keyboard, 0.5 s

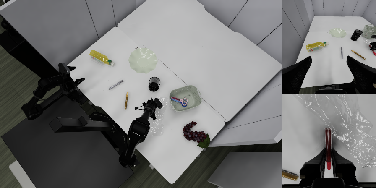R 78 1377 270, -1 100 -3, 57 -2 -82, 14. L -392 1142 485, 65 53 54, 65 -3 -76, 100. Camera 1392, 1 96 29, 100 -1 0

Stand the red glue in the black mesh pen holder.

R> r43 w1 x11
